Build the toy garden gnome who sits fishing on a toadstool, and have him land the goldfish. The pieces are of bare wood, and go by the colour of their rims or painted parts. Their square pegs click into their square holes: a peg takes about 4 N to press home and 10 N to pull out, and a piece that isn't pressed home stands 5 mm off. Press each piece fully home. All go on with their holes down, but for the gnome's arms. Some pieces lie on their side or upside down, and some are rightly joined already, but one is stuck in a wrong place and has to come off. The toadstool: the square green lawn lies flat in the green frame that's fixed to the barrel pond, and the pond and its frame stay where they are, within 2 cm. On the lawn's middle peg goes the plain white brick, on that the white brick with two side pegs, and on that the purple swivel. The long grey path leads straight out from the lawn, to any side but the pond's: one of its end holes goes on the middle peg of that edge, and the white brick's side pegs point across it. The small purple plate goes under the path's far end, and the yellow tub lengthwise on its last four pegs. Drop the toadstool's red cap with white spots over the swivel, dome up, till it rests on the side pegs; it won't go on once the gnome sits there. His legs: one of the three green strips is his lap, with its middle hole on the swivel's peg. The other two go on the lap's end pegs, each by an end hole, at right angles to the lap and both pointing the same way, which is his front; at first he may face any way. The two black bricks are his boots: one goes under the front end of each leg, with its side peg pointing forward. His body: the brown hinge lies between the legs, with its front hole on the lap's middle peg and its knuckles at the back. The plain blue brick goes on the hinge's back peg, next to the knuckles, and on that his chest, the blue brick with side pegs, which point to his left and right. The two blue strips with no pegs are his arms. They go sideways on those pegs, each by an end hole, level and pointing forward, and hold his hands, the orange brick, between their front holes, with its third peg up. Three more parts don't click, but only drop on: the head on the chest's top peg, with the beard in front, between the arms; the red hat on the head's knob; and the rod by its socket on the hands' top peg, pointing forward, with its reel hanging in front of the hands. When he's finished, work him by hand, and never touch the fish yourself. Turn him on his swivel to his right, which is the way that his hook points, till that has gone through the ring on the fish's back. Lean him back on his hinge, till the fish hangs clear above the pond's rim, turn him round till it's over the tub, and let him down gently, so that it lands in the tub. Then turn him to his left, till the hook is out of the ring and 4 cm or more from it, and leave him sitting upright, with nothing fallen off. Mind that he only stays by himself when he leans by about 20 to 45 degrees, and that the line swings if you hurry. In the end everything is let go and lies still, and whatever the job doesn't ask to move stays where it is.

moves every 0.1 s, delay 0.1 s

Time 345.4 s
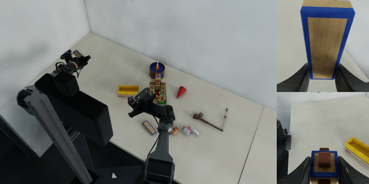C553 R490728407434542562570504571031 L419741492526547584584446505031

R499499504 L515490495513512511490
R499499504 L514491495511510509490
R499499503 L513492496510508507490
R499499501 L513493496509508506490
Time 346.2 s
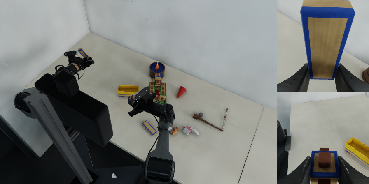C553 R490728408434543562570505571031 L425737489535537586591464478031

L505497499503501500490
L504498500
L503499500
L503499501
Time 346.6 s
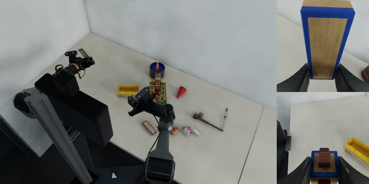C553 R490728408434543562570505571031 L426736489536536586591466477031

L502499501
hold
hold
hold
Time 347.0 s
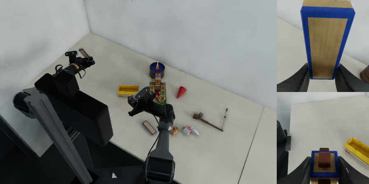C553 R490728408434542562570505571031 L427735489536534587591466475031

hold
hold
hold
L506497496505504504490
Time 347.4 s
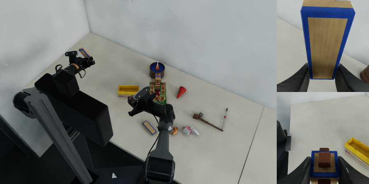C553 R490728408434542562570505571031 L427735489536534587591466476031

L512492493510509509490
L516488490514512512490
L518484488517514514490
L518483487518514514490
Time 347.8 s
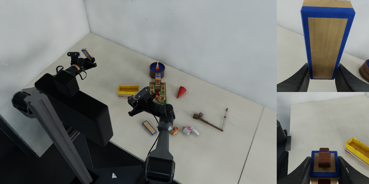C553 R490728408434542562570505571031 L431734487542530586590476465031

L519484486518515514490
L519485485518514513490
L520485484519514513490
L520485482519514512490
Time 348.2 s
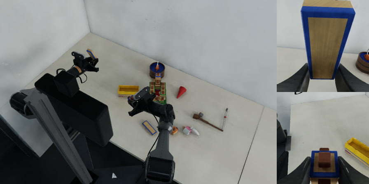C553 R490728408434542562570505571031 L437730483552522583585498447031

L520485482519514512490
L520486480519514512490
L520487479519514512490
L520488478520514511490
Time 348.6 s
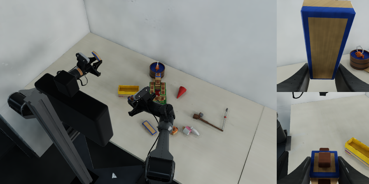C553 R490728408434542562570505571031 L444727477562514577574520436031

L520488478520514511490
L520488477520514510490
L520489476520514510490
L519490474520515509490
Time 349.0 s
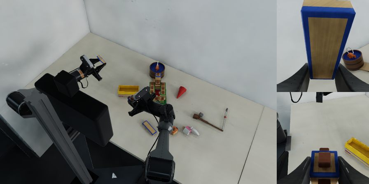C553 R490728408434542562570505571031 L452724471573508568559542431031

L519491473520515509490
L519492472520515508490
L519493471520515508490
L518494471520514507490
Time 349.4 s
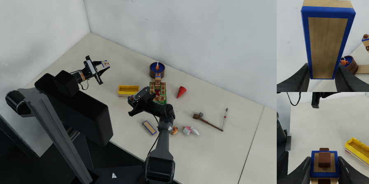C553 R490728408434542562570505571031 L458721462583502555542562434031

L518496470519514507490
L518498470519515507490
L518499469519515507490
L517499468520515506490
